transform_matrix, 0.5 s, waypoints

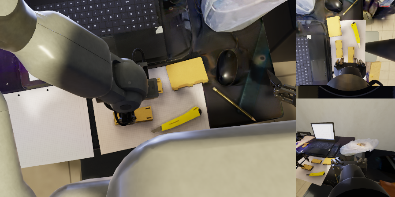R 294 -328 191, 78 24 -59, 27 -96 -3, 89. L 251 53 36, -1 0 -100, -100 -4 1, 50. Camera 103 13 1071, 16 -2 -99, -11 -99 0
right matrix: 0.571 0.269 0.776 0.294 0.133 -0.963 0.235 -0.328 0.810 -0.031 -0.585 0.191; gripper: 0.089
left matrix: 0.037 -0.999 -0.010 0.251 -0.999 -0.037 -0.003 0.053 0.003 0.010 -1.000 0.036; gripper: 0.050

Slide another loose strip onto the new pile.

left matrix: 0.001 -1.000 -0.004 0.310 -1.000 -0.001 -0.004 0.027 0.004 0.004 -1.000 0.032
